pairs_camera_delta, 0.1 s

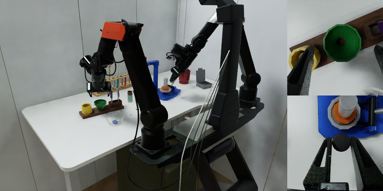R 162 -90 1197, -41 62 67, 67 -30 68, 23. L -213 -1 1050, -12 53 84, 98 -4 17, 75. Camera 501, 0 -92 -39

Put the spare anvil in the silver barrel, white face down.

R: position x=-29 y=+5 z=-27 rotation rx=-0.5 ry=-5.7 rz=-1.9 grip=-7 | L: position x=+0 y=+0 z=+0 grip=+1
